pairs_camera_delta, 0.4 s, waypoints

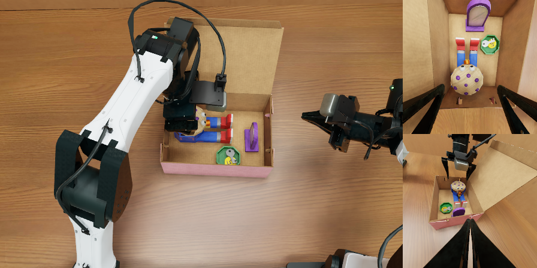R 223 -36 774, -82 -21 53, 32 -94 11, 0. L -25 -47 841, 23 39 89, -2 92 -40, 87. Camera 902, 0 -35 -94

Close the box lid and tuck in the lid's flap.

R: position x=+1 y=-1 z=+0 rotation rx=+0.1 ry=+0.4 rz=+0.0 | L: position x=-1 y=-17 z=-15 rotation rx=+3.6 ry=-0.6 rz=+0.5 grip=+1
